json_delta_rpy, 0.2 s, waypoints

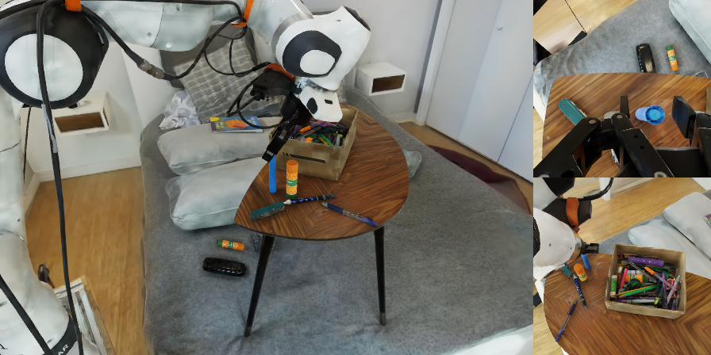R 562 45 122, -31 37 -88, 79 62 -2, 42. Camera 146 -535 557, 46 67 -58, 81 -58 -2

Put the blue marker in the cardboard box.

{"arm": {"position": {"x": 5.6, "y": 0.6, "z": -17.8}, "rotation": {"roll": -0.1, "pitch": -1.4, "yaw": 0.4}}}
